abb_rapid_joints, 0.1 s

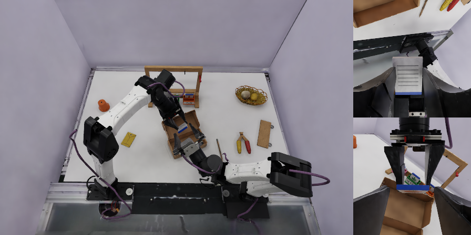R joints 74 76 20 70 41 -38, 208 -19 237, 83 53 19, 41 -80 44, 68. L joints -36 108 104 -71 31 -61, 251 -8 221, -12 -54 -83, 40 -80 45, 43. Camera -149 10 974, 50 0 -87, 1 -100 1
T_ROB_R: MoveAbsJ [73.8,75.6,19.8,70.4,41.1,-38.0], vmax, fine, tool0;
T_ROB_R: g_MoveTo 68.2;
T_ROB_L: MoveAbsJ [-36.4,108.1,104.3,-71.3,30.8,-61.0], vmax, fine, tool0;
T_ROB_L: g_MoveTo 43.1;

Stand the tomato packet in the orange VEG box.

T_ROB_R: MoveAbsJ [73.8,75.6,19.9,70.4,41.0,-37.9], vmax, fine, tool0;
T_ROB_R: g_MoveTo 65.3;
T_ROB_L: g_MoveTo 31.8;
